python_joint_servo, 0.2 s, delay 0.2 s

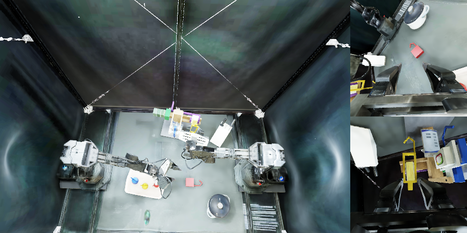R joints -7 7 9 -53 81 -67, 215 -110 223, 78 -11 -61, 23 97 11, 38. L joints 0 7 37 27 -10 20, -16 -21 105, -9 -81 -57, -68 47 -56, 61. Camera -205 21 1227, 44 -2 -90, 1 -100 3
right.servo_j([-0.122, 0.122, 0.155, -0.921, 1.419, -1.173])
right.gripper.move(0.038)
left.servo_j([-0.007, 0.123, 0.641, 0.465, -0.171, 0.353])
left.gripper.move(0.061)

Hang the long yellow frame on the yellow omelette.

right.servo_j([-0.124, 0.139, 0.147, -0.972, 1.436, -1.233])
right.gripper.move(0.027)
left.servo_j([-0.065, 0.211, 0.461, 0.398, 0.073, 0.091])
left.gripper.move(0.062)
